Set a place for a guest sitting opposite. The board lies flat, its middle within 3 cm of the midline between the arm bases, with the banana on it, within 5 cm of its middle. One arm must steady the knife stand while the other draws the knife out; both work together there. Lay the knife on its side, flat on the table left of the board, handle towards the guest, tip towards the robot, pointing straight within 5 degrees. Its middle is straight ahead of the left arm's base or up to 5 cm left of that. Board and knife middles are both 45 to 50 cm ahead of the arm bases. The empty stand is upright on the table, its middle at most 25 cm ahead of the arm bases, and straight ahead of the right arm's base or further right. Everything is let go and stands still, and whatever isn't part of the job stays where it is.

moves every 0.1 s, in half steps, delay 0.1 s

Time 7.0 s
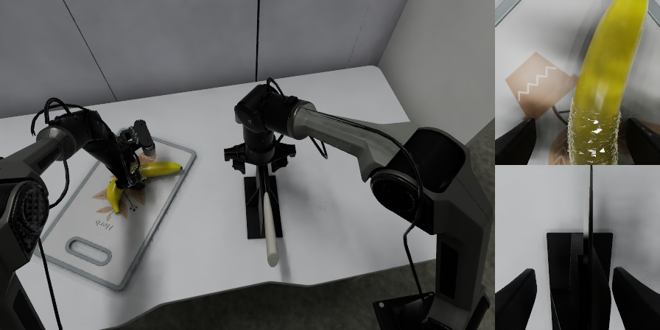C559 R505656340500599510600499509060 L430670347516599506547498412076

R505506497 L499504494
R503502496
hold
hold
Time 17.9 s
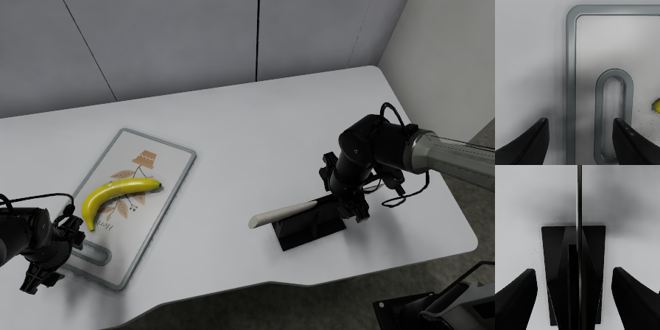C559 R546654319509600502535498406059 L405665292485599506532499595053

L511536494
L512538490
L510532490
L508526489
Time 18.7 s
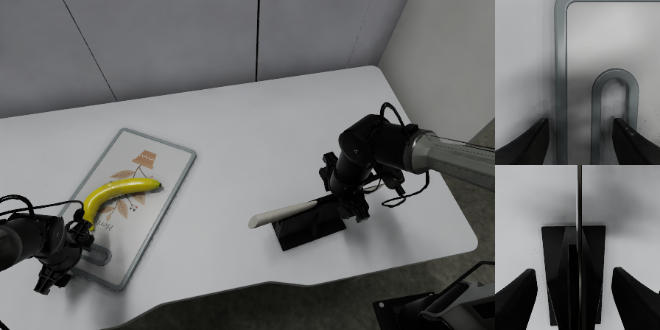C559 R546654319509600502535498406059 L406672293484598507533498594053

L506518487
L506512487
L506508487
L506506487
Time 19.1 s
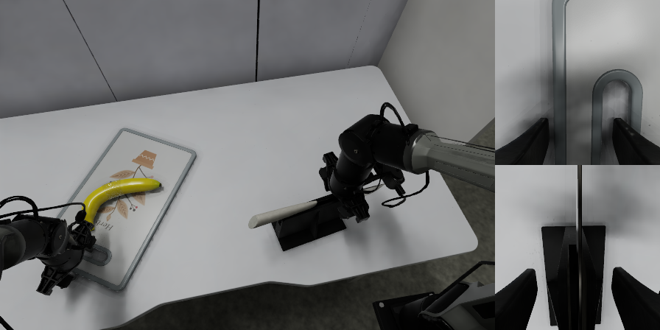C559 R546654319509600502535498406059 L406674293484598508533498594053

L506506487
L506506487
L506504491
L503504494
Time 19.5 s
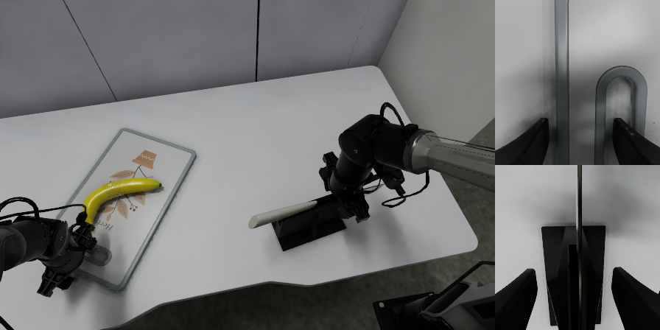C559 R546654319509600502535498406059 L407674292484599507533499594053

L503502494
L503502496
L503502496
L503502496
L503502496
L503502496
L503502496
hold
R500500500502500500460 L500502498498502500460
R500500500502500500460 L500502498498502500460
R500500500500500500460 L501502496498500500462
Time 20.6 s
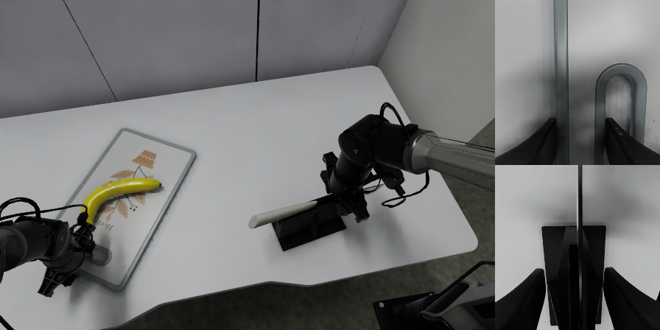C559 R546654319509600502535499406026 L407674292484599507534499594038

R502500498500500498474 L499502496498500500463
R502500498500500498480 L499502496498500500463
R502500498500500500480 L501502496498500500462
R502500498500500500480 L499502496
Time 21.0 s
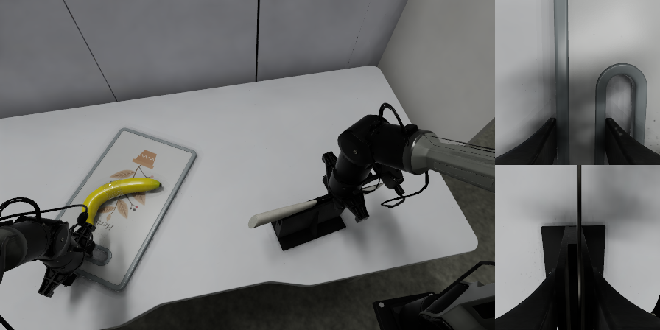C559 R546654320509600502535499406020 L407674292484599507534499594039

R504496499 L498498498
R507494497500502500490 L498494498
R519486495500510500490 L501486506500504500490
R534480492500518500490 L504478513500508500490
R557478486500532500490 L513472531500518500490
R572478482500542500490 L520466550500528500490
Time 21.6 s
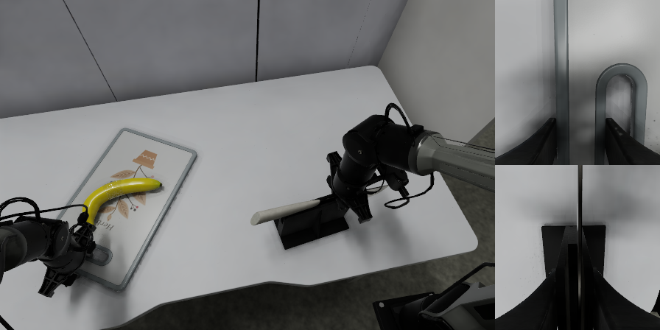C559 R548653319510600502530499405020 L408674292485599506534499594039

R581482478500548500490 L526466574502540502490
R583488476500550500490 L529470592504544501490
R581490476500552500490 L533476603508542501490
R581492476500552502490 L534478605508540501490
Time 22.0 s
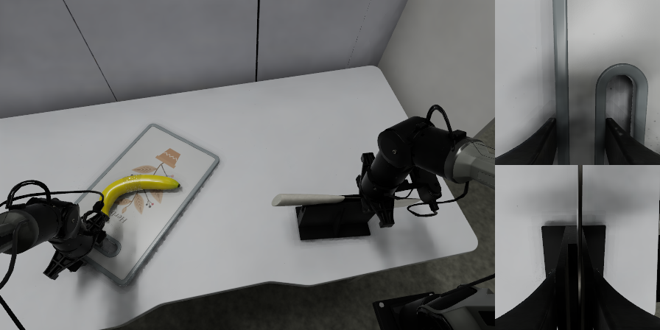C559 R563651316511599499501499400020 L413672301487599505554502584039

R577492475502552502490 L536478606510538500490
R575492475502552502490 L536476606510538500490
R571494476502554502490 L538476606510536500490
R569494477501554504490 L540474608510534500490
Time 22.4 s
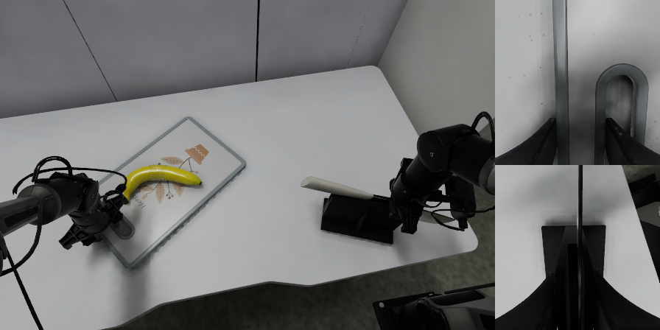C559 R577651312511599497472500404020 L418673314489599507571502571039

R567494479501554504490 L542474607510534500490
R565494479501552504490 L543472605511534498490
R558494482501550504490 L545470603513532498490
R554496483501548504490 L547470604513532498490
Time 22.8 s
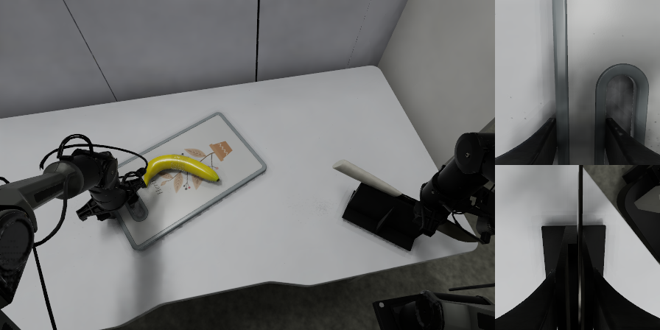C559 R589651309509599494445500416020 L425674327491599509583502556039

R541502487501538504490 L549468604513530498490
R530506491502528502490 L551466604511530498490
R515512496502516502490 L553468603511530498490
R506516501502510502490 L554468601511530496490
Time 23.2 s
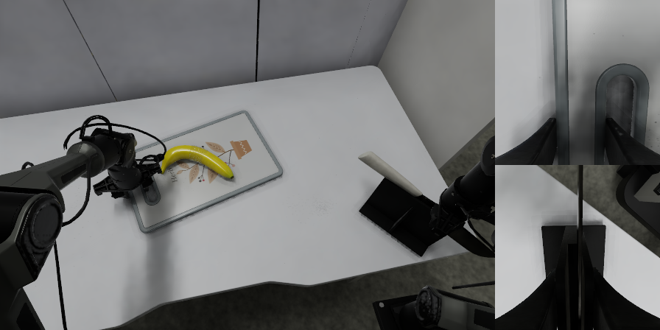C559 R595652307508599491432499427020 L431674340493599510591503541039

R501514504502506502490 L554468597511528496490
R499510506 L553468590511524496490
R499506506 L542470572511516496490
R497506504 L538472563511512494490
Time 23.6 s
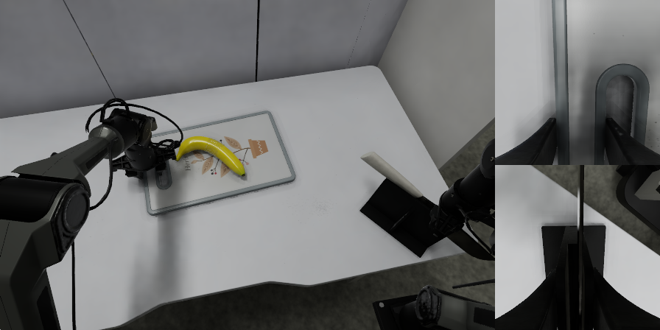C559 R595654307508599492431499428020 L437674350494599510596503527039

R498504502 L534472559511510494490
R498504502 L533472554511508494490
R498504502 L532474548511506494490
R498504502 L531478544511506494490
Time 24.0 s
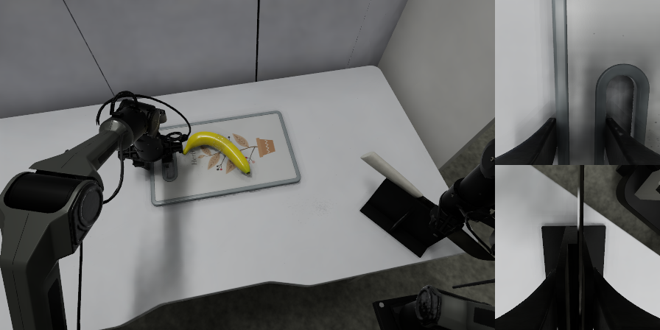C559 R595654307507599492431499428020 L441674356495599510598503519039

R498504502 L528478539511504494490
L524482535511502494490
L523488532511500494490
L521490530511498494490
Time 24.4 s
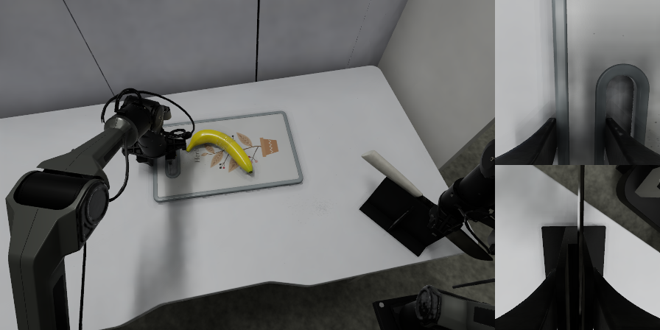C559 R595654307507599492430499429020 L442674358495599511599503517039

L520494528511498494490
L518500525511498494490
L518502525511498494490
L518502525511498494490
L518502525511498494490
L518502525509498493490
L518502525509498493490
L518502525511498494490
